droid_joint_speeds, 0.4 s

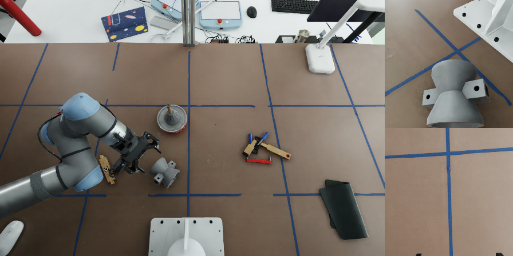R joints 92 -102 100 -87 139 1, 400 -827 210, 3 9 -100, -5 -99 -9, 88. L joints -33 -115 -88 -134 -139 45, 323 133 72, -34 -44 -83, -79 61 0, 88. Camera 227 -15 696, 35 -1 -94, -1 -100 1

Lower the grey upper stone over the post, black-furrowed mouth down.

[0.00, 0.00, 0.00, 0.00, 0.00, 0.00, 0.00, 0.07, -0.05, 0.12, -0.10, 0.06, -0.03, 0.00]
